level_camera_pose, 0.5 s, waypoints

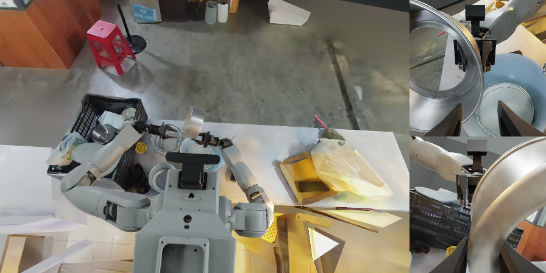R -58 1187 638, -95 -32 6, 18 -35 92, 30. L -165 1155 637, 95 32 -6, -17 33 -93, 35. Camera 1467, 1 88 48, 100 -1 0
R485797410405468506518465592030 L459789409595532494483533407035

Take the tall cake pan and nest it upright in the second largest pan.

R485797410405468506518465592000 L470792407594535493481533408036
